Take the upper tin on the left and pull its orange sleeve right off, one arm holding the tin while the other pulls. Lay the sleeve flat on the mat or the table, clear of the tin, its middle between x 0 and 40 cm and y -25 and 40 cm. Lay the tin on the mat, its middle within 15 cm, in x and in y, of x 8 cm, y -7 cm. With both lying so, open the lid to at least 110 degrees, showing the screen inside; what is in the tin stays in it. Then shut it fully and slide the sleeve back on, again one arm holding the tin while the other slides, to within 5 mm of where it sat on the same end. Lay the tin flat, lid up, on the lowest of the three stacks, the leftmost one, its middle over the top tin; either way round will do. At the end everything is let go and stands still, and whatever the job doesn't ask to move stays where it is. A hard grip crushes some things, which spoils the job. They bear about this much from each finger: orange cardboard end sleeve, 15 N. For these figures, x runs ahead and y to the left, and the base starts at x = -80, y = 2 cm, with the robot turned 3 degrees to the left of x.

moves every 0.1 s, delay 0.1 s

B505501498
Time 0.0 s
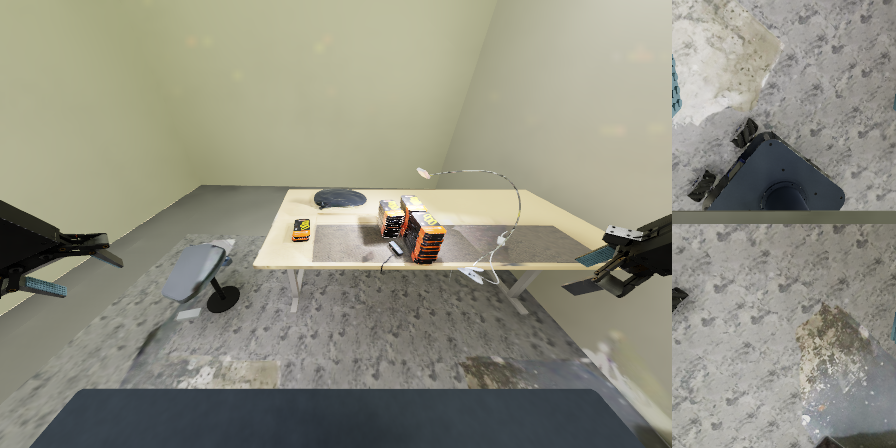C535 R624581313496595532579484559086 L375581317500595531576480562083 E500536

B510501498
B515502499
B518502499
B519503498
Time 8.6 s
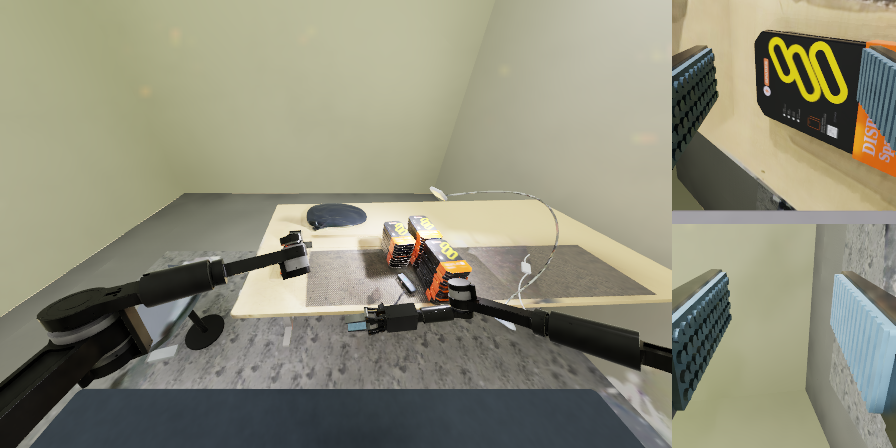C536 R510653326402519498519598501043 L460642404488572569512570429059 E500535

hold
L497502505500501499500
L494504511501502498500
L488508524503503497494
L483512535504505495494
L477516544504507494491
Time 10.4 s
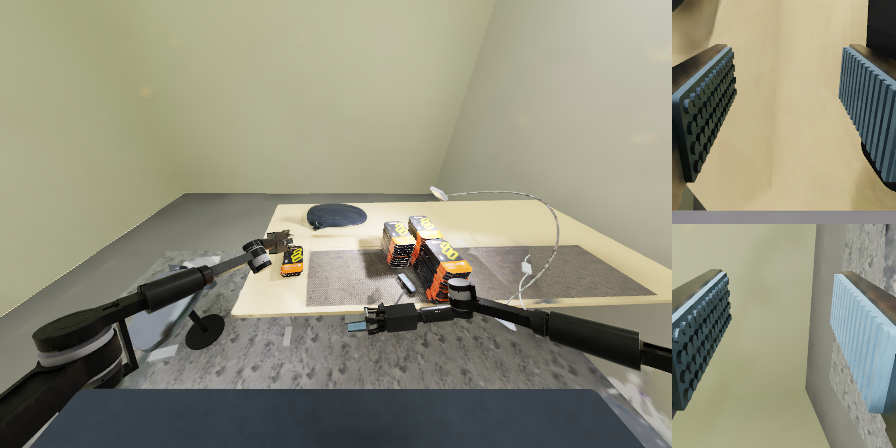C535 R510653326402519498519598501043 L443661439517559579512578438044 E500535

L502500484
L501495489501500501500
L500490492502500501500
L502487482504498502500
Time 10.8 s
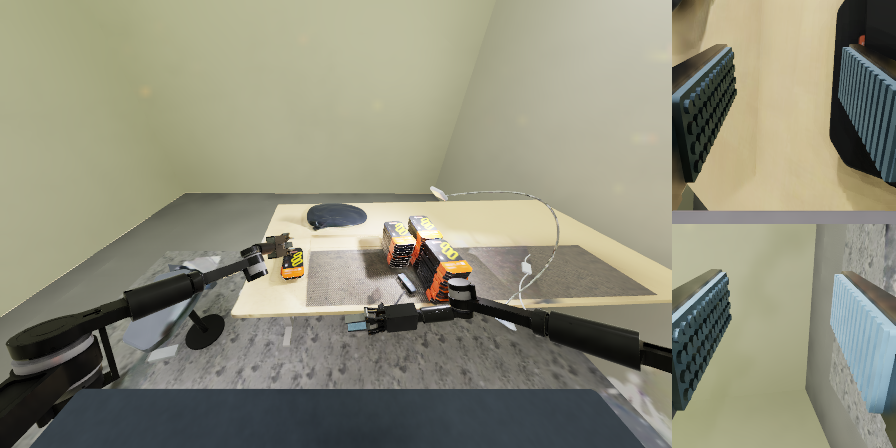C536 R510653326402519498519598501043 L443660433517559579511578439044 E500535

L504485471505495504500
L505490455505493507500
L511494441506492507500
L510497436506491508500
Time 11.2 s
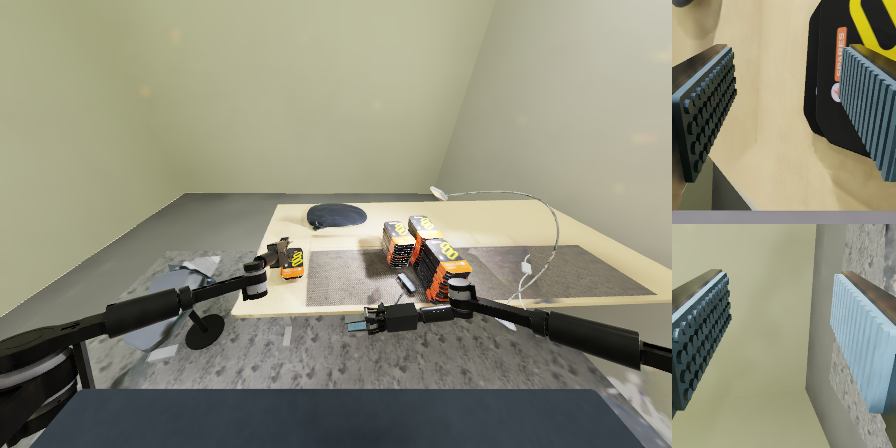C536 R510653326402519498519598501043 L446656417506554584512583446044 E500535

L513497432506490508500
L511501438506491507500
L512506443505493506500
L509512456504495504500
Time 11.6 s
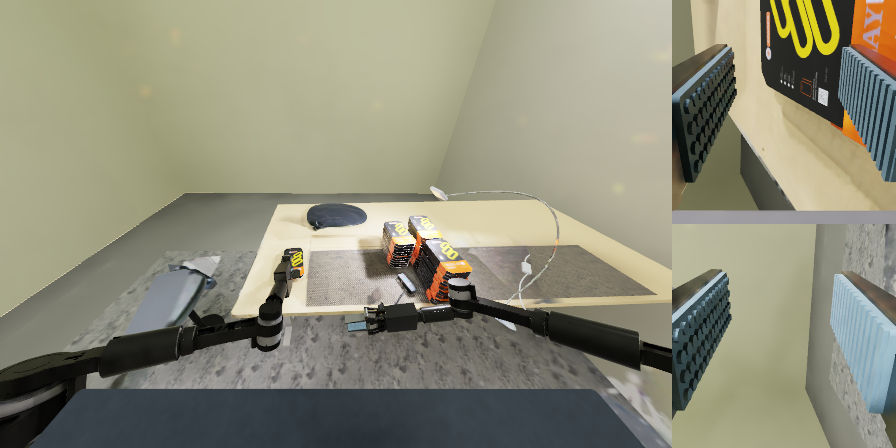C536 R510653326402519498519598501043 L450655390488546588509589455044 E500535

L508517467503497502500
L505515479
L503512488501500501500
L501506495
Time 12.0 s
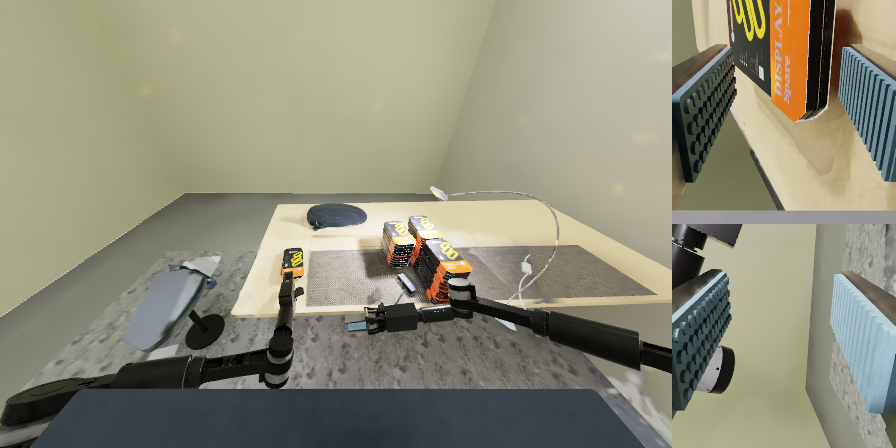C536 R510653326402519498519598501043 L453661378483541589508591459044 E500535

L500502499
hold
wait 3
L500501501
L500502502
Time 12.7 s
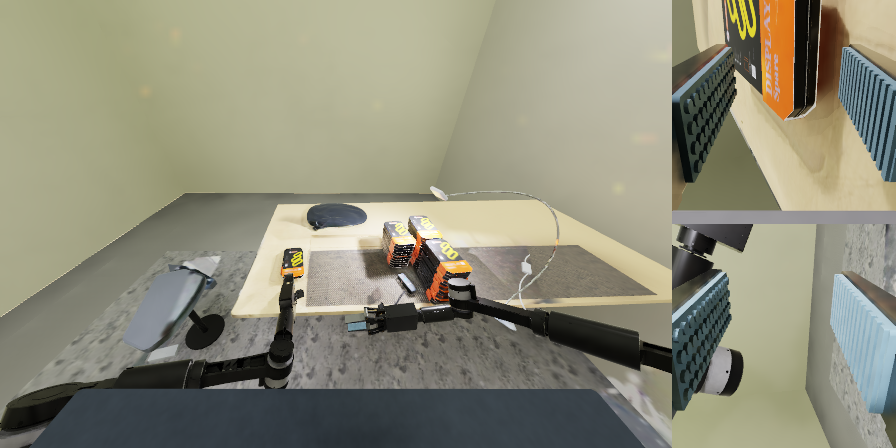C536 R510653326402519498519598501043 L452662377483541590507591460044 E500535

L501504506
L501507509501500500500
L501508510501500500495
L501509511501500500495
